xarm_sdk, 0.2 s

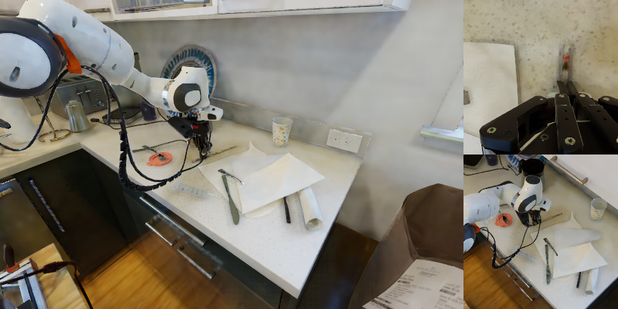R 678 94 13, 0 0 -100, 23 97 0, 6. Camera 209 -494 475, 63 57 -52, 66 -75 -2
arm.set_servo_cartesian([677.9, 94.0, 13.2, 180.0, -0.2, 166.7])
arm.set_gripper_position(57)

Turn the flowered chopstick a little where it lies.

arm.set_servo_cartesian([677.4, 84.0, 16.0, 179.9, -0.2, 176.0])
arm.set_gripper_position(0)
